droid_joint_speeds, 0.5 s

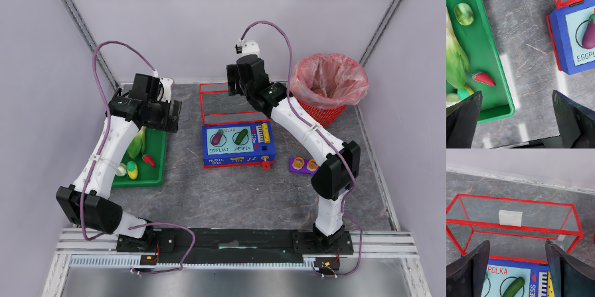R joints 36 109 110 -27 24 10, 471 -33 299, 89 17 -41, 19 -98 1, 64. L joints -13 84 90 -60 -2 0, 330 227 248, 57 -12 -81, -23 -97 -2, 80. Camera -159 7 949, 49 3 -87, 1 -100 -3

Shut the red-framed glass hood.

[-0.01, 0.25, 0.07, 0.21, 0.09, 0.03, 0.21, 0.54, -0.28, -0.27, 0.21, 0.31, 0.27, 0.01]
